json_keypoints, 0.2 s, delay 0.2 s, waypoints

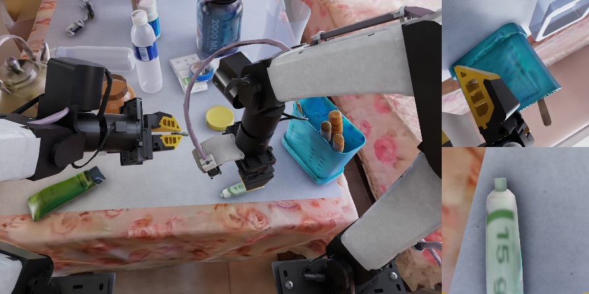R 217 -95 84, -1 10 -100, 95 31 2, 55. L 245 30 167, 34 -79 -51, 85 3 52, 5. Camera -91 -1 608, 57 -9 -82, -8 -100 6
{"right": {"points": [218.1, -107.3, 203.0, 181.1, -107.1, 82.8, 252.8, -83.7, 84.5]}, "left": {"points": [204.6, 124.3, 228.2, 256.3, 30.2, 173.1, 234.6, 29.4, 160.0]}}

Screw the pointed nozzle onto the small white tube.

{"right": {"points": [212.6, -103.0, 151.0, 172.3, -104.3, 31.8, 244.5, -81.1, 31.2]}, "left": {"points": [205.1, 124.2, 228.7, 253.8, 29.9, 171.8, 236.6, 29.3, 161.5]}}
